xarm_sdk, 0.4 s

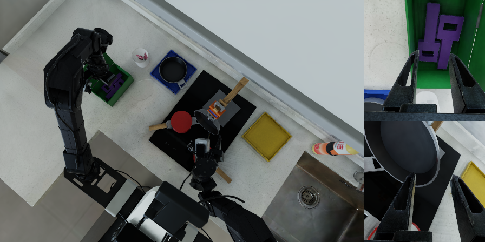R 350 -19 165, 88 17 -44, 37 -83 42, 38. L 302 468 125, -19 2 -98, 6 100 0, 31. Camera 235 47 900, 14 9 -99, 56 -83 0
right.set_servo_cartesian([350.4, -19.0, 164.7, 136.7, -52.4, 60.8])
right.set_gripper_position(322)
left.set_servo_cartesian([301.7, 468.4, 124.7, 179.7, -10.8, 176.7])
left.set_gripper_position(259)

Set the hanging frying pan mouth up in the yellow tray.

right.set_servo_cartesian([357.2, -9.3, 183.6, 125.3, -39.4, 73.1])
right.set_gripper_position(334)
left.set_servo_cartesian([301.1, 468.6, 122.4, 179.7, -10.7, 176.8])
left.set_gripper_position(253)
